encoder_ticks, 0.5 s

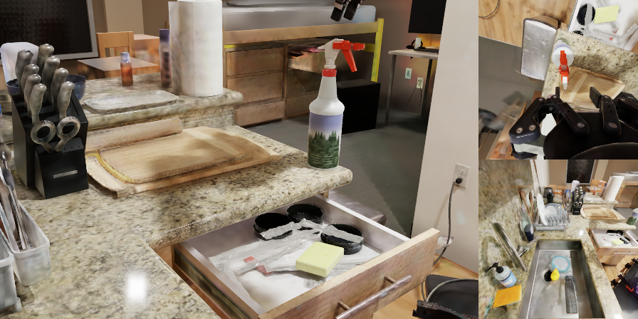R joints -17 4 -39 -98 16 117 -41, 407 -507 370, 32 -12 -94, 36 93 0, 59. Camera 306 559 423, 29 -89 -35, -95 -31 0
1850,2089,1604,930,2227,3379,1577,59

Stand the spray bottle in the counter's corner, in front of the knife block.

1828,2145,1604,944,2291,3389,1478,59
